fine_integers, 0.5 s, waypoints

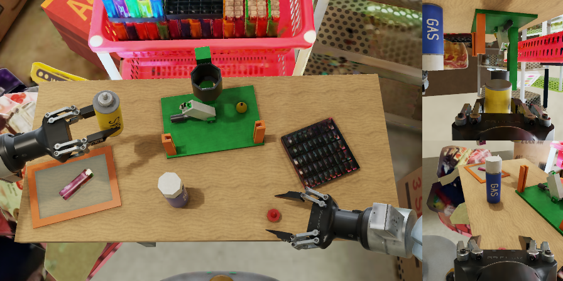R 266 -117 582, 24 79 -57, 96 -29 0, 67. L 423 179 699, 33 -94 -1, 94 33 1, 44. Camera 136 -29 1364, 34 4 -94, -1 -100 -4
26650,-11713,58236,-19122,-14167,-10008,6675,42251,17946,69882,9630,13541,-9476,4383

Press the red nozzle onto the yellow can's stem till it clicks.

25619,-15972,56025,-19495,-13752,-10163,6773,42262,17952,69901,9628,13556,-9474,0
